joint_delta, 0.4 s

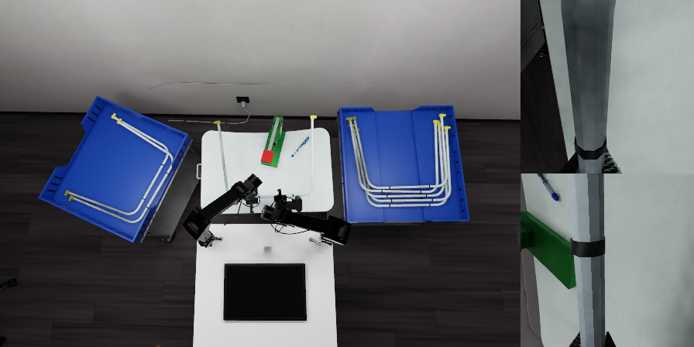R joints 71 88 46 -33 41 153, 204 -71 143, 66 -4 -75, -75 -3 -66, 13. L joints -46 90 60 -45 8 -139, 203 49 138, -3 -26 -97, 100 3 -4, 13. Camera 6 3 1712, 20 1 -98, -3 -100 -2

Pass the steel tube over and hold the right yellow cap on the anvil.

R501500498505504505522 L499502500502500499487
